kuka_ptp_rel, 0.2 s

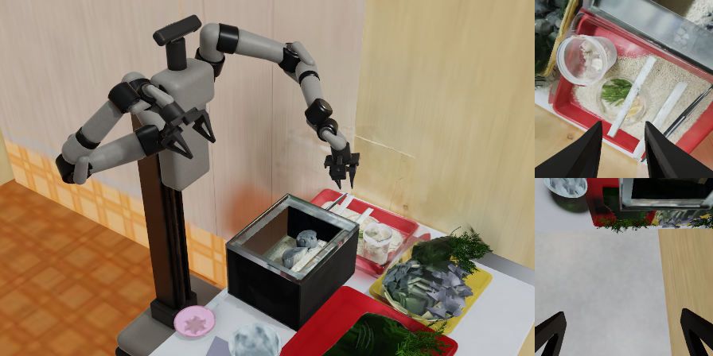R joints 34 72 114 -140 25 -67 -91, 281 -247 508, 78 2 -63, -1 100 2, 89. L joints -69 32 -66 -91 19 67 -42, 527 125 271, 24 0 -97, -89 -39 -22, 33. Camera 1196 -1263 1337, -47 68 -56, 82 57 0

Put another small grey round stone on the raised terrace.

R: PTP_REL {A1 -0.78, A2 -0.14, A3 -1.84, A4 0.65, A5 0.43, A6 1.03, A7 1.40}
L: PTP_REL {A1 0.02, A2 0.05, A3 0.00, A4 -0.04, A5 -0.01, A6 -0.12, A7 -0.05}
L: GRIP(33.4)
